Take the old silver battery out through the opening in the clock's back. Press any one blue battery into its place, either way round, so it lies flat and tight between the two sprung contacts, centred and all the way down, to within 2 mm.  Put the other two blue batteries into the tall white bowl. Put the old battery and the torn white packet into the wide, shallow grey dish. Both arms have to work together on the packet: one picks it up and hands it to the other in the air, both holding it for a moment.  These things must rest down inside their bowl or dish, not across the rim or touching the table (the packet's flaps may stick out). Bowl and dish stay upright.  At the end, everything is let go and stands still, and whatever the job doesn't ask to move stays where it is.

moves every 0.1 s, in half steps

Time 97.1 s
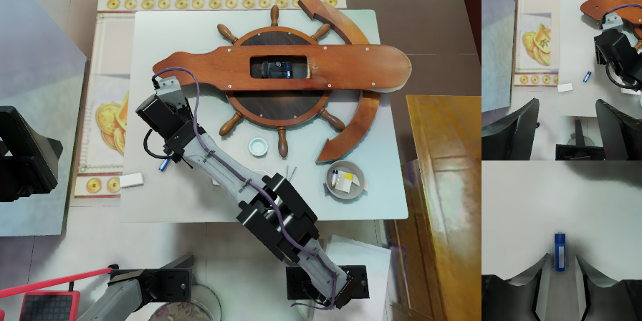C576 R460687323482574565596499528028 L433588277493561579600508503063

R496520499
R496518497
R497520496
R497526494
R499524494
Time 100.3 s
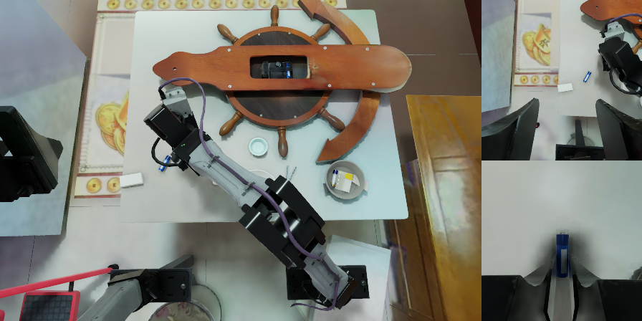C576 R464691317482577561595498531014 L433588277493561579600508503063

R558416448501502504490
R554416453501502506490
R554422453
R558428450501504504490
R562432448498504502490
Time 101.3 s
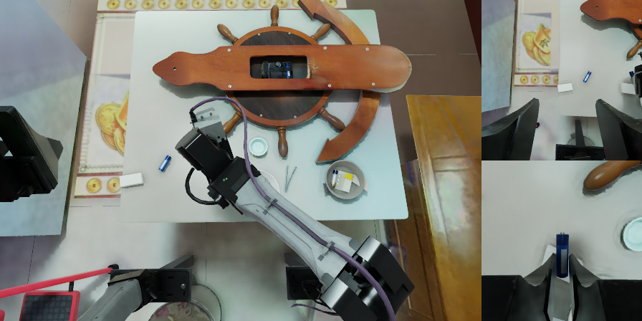C576 R488674293482581556594498533014 L433588277493561579600508503063

R569444444496506503490
R569448444496506501490
R573452442496506501490
R573456440494506499490
R573460442494506499490
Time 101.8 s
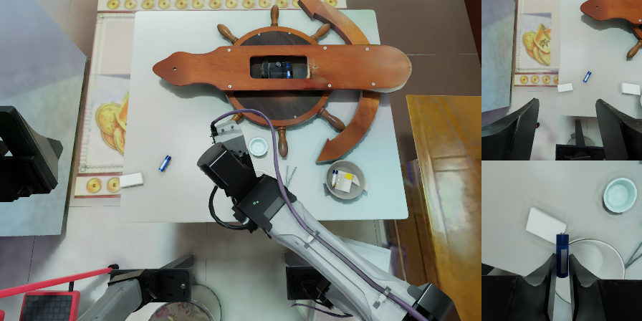C576 R499667282482583553594499533014 L433588277493561579600508503063

R553468459496506501490
R548490465496506499490
R540506470496506499490
R540512470496506499490
R533502477498506500490
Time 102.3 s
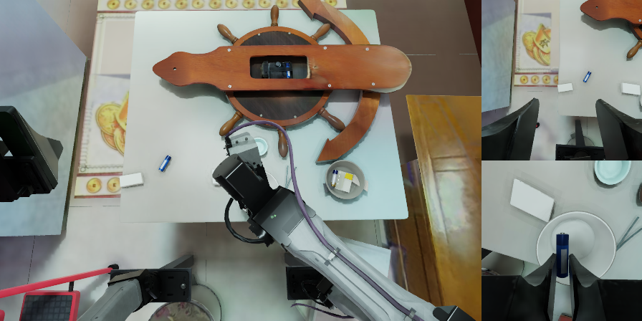C576 R506668275484586549594498533014 L433588277493561579600508503063

R522496487501506504490
R516496496503506504490
R512500498503506504490
R508500501503506504490
R505498505505506505490
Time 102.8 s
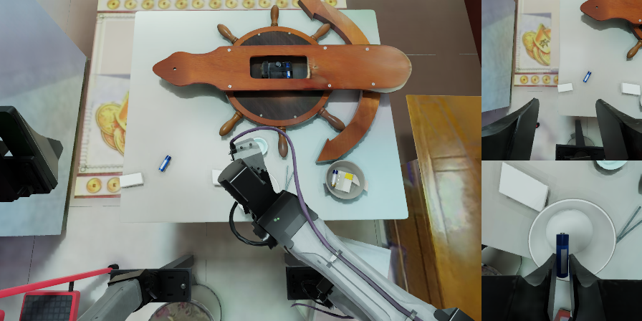C576 R509672272486588546594497533014 L433588277493561579600508503063

R503498508505506507490
R499496510507506507490
R498490512507506509490
R494484515509506509490
R496482515509506509490
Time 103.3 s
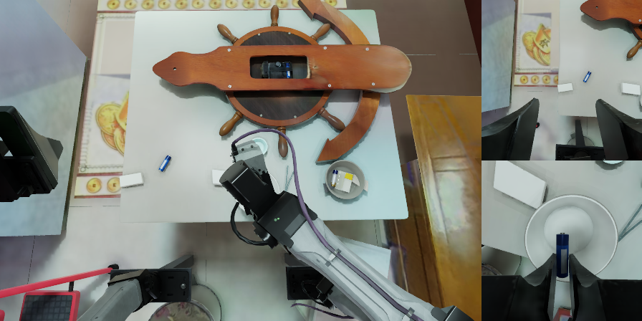C576 R510674271487588545594497533014 L433588277493561579600508503063

R496482515509506507490
R498482514509506507490
R498484512509506507490
R499484510507504505490
R501490508504504503490
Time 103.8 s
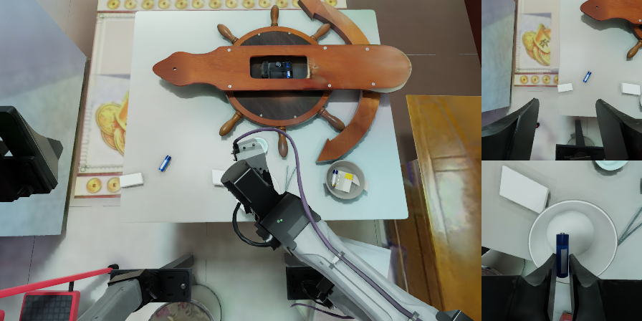C576 R509672273484587548595500531014 L433588277493561579600508503063

R503494506
R503498504
hold
hold
R498526502
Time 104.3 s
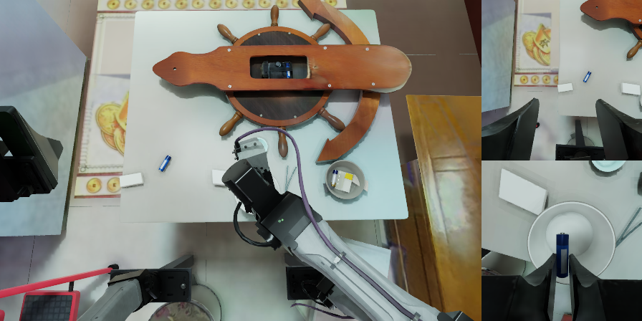C576 R510672273485586549595500530014 L433588277493561579600508503063

R496548503
R498554500
R496554503
R493552505
R495552505
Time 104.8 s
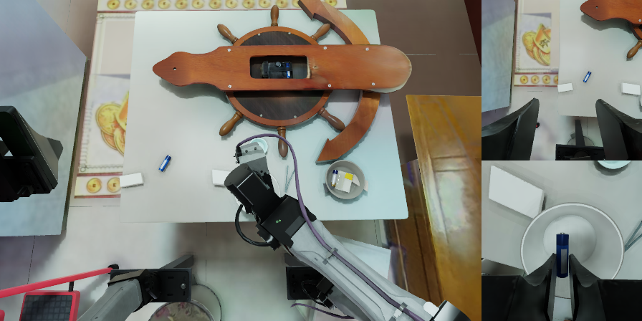C576 R510680273484585550595500530014 L433588277493561579600508503063

R496548503
R496540503
R496532503
R498532500
R500532498
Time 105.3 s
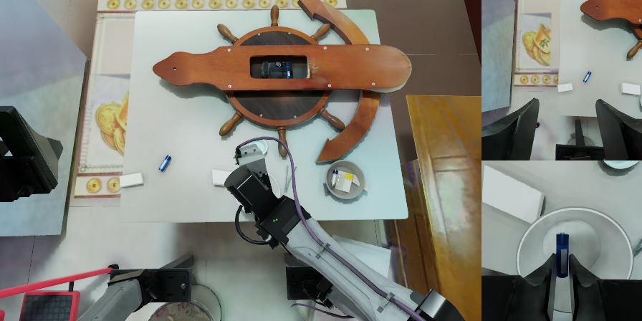C576 R509684274483585550595501530014 L433588277493561579600508503063

R502536498
R501536496495498495490
R502532498497498494490
R501526496
R501520496
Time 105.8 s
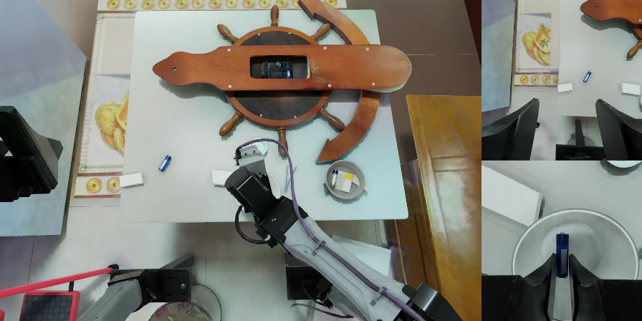C576 R509687274484584551596501530014 L433588277493561579600508503063

R501520496495498495490
R501520494495498495490
R501520494495498495490
R501514494496498497514
R501508496498498498511
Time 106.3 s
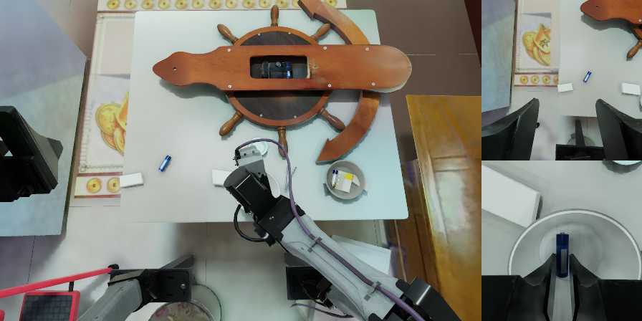C576 R509688274485585550596500529014 L433588277493561579600508503063

R502504498498498498509
R501504496
R501504496
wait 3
R502470498
R500440498
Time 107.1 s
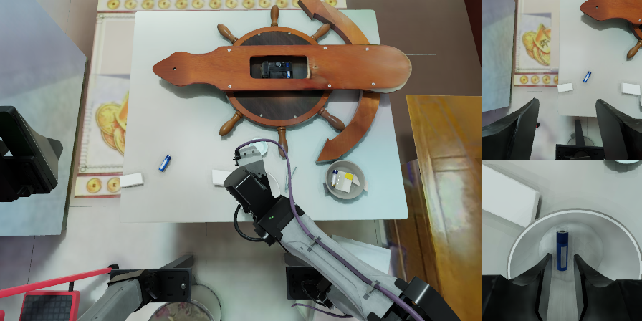C576 R510689274486586549596499529025 L433588277493561579600508503063

R500440498
R498416500
R503404496
R505420493
R521418493504502501500
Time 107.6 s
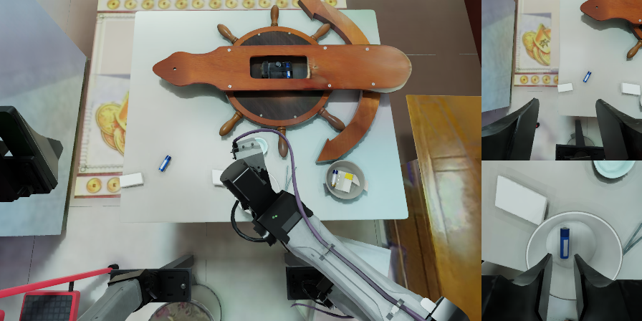C576 R508676275485585550595500530025 L433588277493561579600508503063

R543420490504504499500
R556408493508508499500
R544418500508506501500
R546420500510506499500
R554422497508506497500
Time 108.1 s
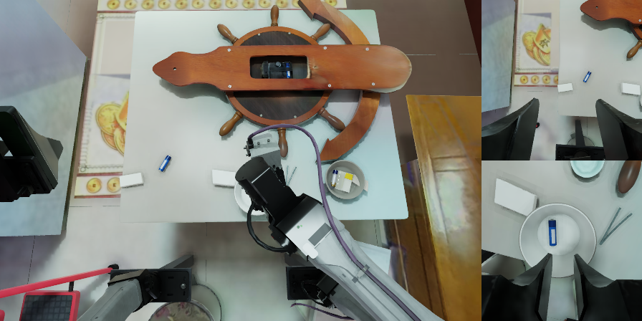C576 R514666275485583553596500527025 L433588277493561579600508503063

R562410498512508496500
R548420500512506498500
R548418498512506498500 L504528503494504501495
R554420497510508497500 L509556509490508501495
R564408498512510496500 L512576515486510502500
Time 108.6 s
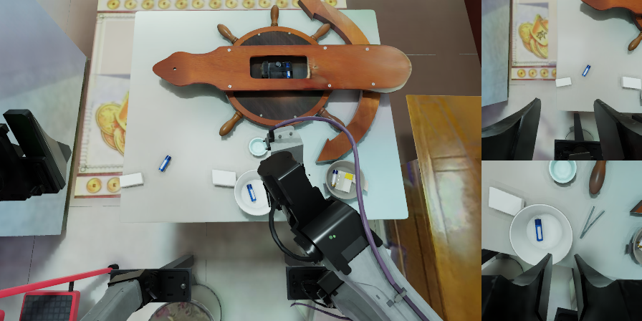C576 R523653276488580559598499522025 L434596277495567574600506501059

R552422495512506496500 L510544515496510503500
R552422493512506496500 L509534519503512506494
R555422491510506497500 L509540519503512506494
R564408494512508498500 L515558518499514506500
R549422492512506498500 L510538517501512504500
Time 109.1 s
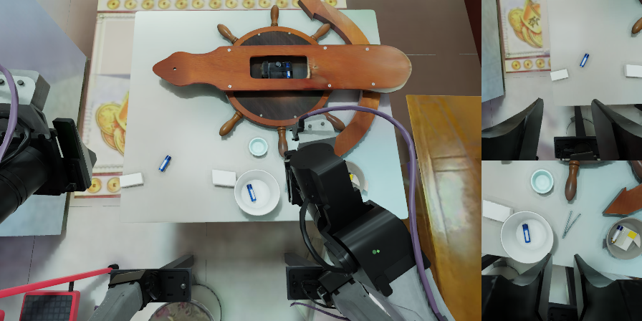C576 R533639278492576565599497515025 L436610279499574567600506495053

R547422488510504501500 L509538521501512506495
R549424486508504499500 L509544521501514506495
R559412488510506501500 L515564520495516505500
R540428485510502501500 L512544517499514504500
R540430483508500501500 L513540519501514504494
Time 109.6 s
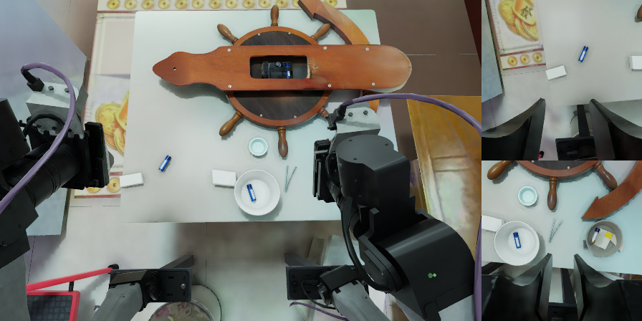C576 R541627279497572570599495509025 L438622282502579562599507488049

R542428480508500501500 L513548521500514502494
R552410485512502502500 L517566520494516503500
R534432485508500501500 L514546516498514502500
R532438484506498501500 L517544520498516502500
R534438485504498499500 L515554522496516501500
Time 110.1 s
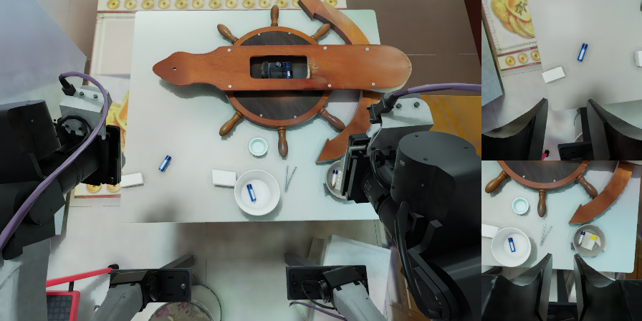C576 R550614279500567574600495505025 L439633284504582558598508482043

R545424488508502501500 L519574522490518501500
R530438486508498501500 L516560518492514499500
R526440484506496501500 L517562522492514499494
R530438484506498501500 L517566524492516499494
R539422489508500501500 L521580523488518500500
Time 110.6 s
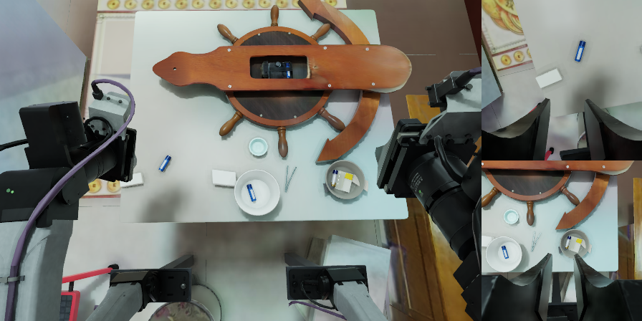C576 R560601280505563578600494498025 L441646287507586551597507475038

R526442484508498501500 L518564518490516499500
R522442483506496501500 L516564518492516499500
R524442483506496503500 L519566520492516499500
R537424487510498503500 L521584519488518498500
R520446485508496503500 L520568516488516498500
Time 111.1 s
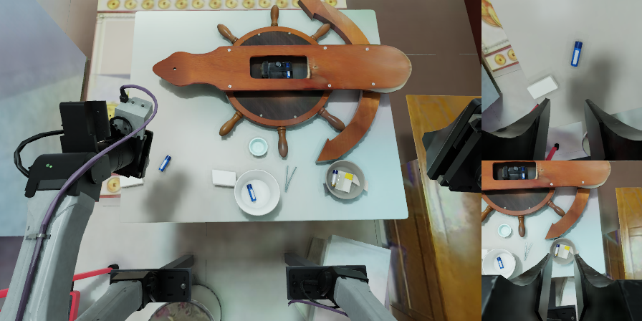C576 R569589281509558581600494492025 L443658289510589544595505469038

R498472482502492502500 L518568514488516498500
R481494480498488502500 L520570517490516499500
R484496484498490502500 L522582515486518500500
R486492486502492502500 L519570508488514498500
R486490488502494502500 L515558506490514497494
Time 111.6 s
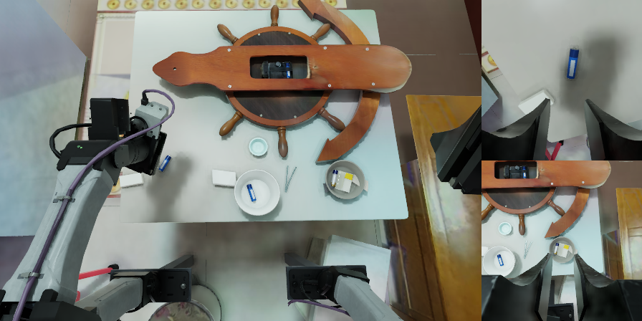C576 R570587280508558581600495494025 L446672292512593536592503462038

R489490489504496501500 L513546506494512497494
R493490491 L515548504492512497500
R495494495 L516548500490512497500
R497494494 L516544496490510497500
R499494494 L513538494490510497500
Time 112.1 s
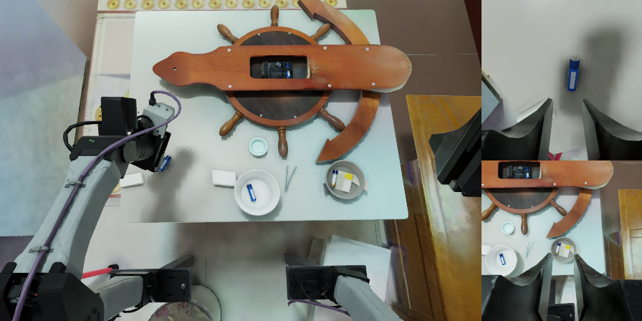C576 R569586280506558581600496496025 L447679295513593533591503458032

R499494494 L513534492490510497500
R499494494 L513534492490510497500
L513534490490508497500
L513532490490508497500
L511526489492508497500
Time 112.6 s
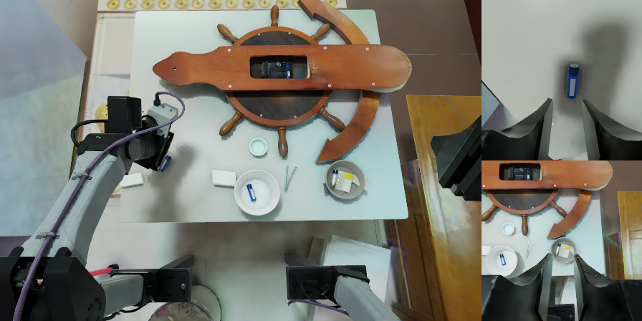C576 R569585279506557582600496496025 L447682295513594531590502457032

L510522487492506497500
L508518487492506497500
L510518485492506497500
L510518485492506497500
L508518485492506497500
L508516485492504497500
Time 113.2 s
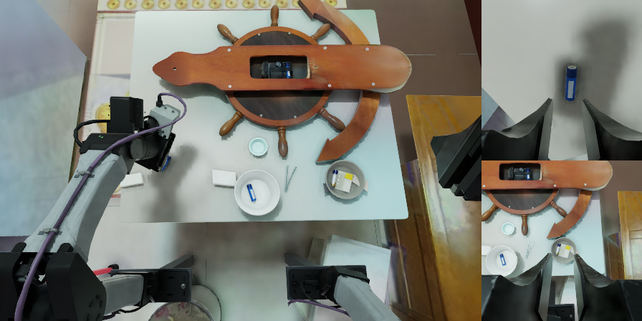C576 R569585279506557582600496496025 L448683295514594530589501455032

L505512489494504497500
L503506492
L501502494
L499502494
L499500494
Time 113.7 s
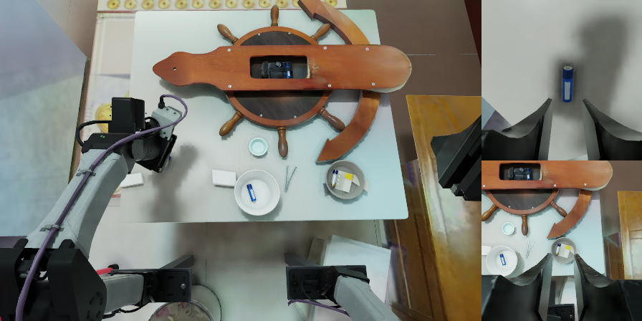C576 R569585279506557582600496496025 L449684295516595528588499453032

L499500494
L499500496
hold
L500514500
L502524500
L502532502
L503528508502502500500
L504516518508502501500
L503510520510502501500
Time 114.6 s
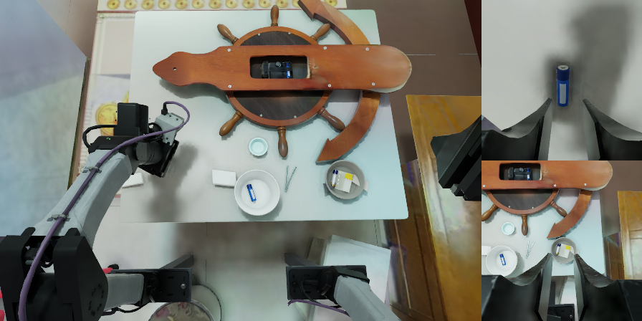C576 R569585279506557582600496496025 L449690292516596524588497453032

L503512520508502501500
L502514518508500501500
L502516518508500501500
L502512516508500501500
L500506518508500501500
